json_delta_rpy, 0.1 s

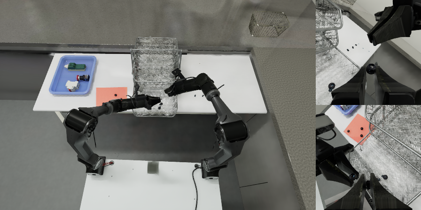R 341 -65 218, 20 72 -67, 74 -56 -38, 6. L 306 -18 180, 29 -94 -20, -75 -35 56, 14. Camera -161 -27 978, 48 1 -88, 3 -100 0

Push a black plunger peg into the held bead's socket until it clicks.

{"right": {"position": {"x": -3.5, "y": 3.8, "z": -4.0}, "rotation": {"roll": 0.4, "pitch": 0.5, "yaw": 0.6}, "grip": 0.01}, "left": {"grip": 0.00}}
